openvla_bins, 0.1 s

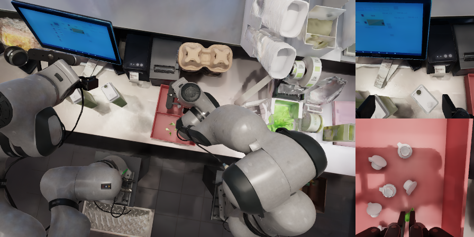R 50 -83 1098, 1 2 100, 18 -98 2, 10. L -322 -141 728, 5 -36 93, 99 16 1, 89. Camera 1104, 0 -11 -99

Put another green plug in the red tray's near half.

128 134 116 124 127 128 0 128 128 128 128 128 128 254
